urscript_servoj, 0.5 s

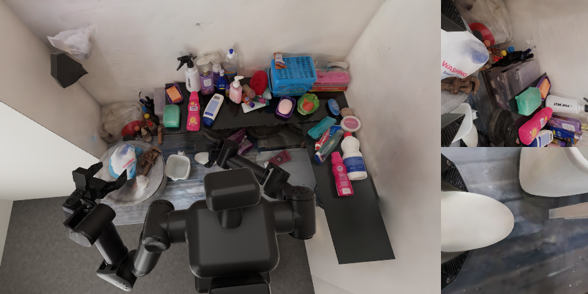R joints -31 -5 59 -79 18 57 48, 392 89 13, 7 37 -93, 98 -20 0, 75. L joints 25 26 75 -152 7 74 -86, 270 448 423, 77 -28 -58, -36 -93 -3, 103. Camera -34 20 1391, 34 -1 -94, -8 -100 -2
servoj([-0.5496, -0.0872, 1.0251, -1.3858, 0.3158, 0.9926, 0.8376]) # right
rq_move(69) # right
servoj([0.4448, 0.4457, 1.3156, -2.6480, 0.1204, 1.2848, -1.5013]) # left
rq_move(0) # left

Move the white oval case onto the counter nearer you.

servoj([-0.5583, -0.1069, 1.0315, -1.4578, 0.3236, 1.0498, 0.8678]) # right
rq_move(172) # right
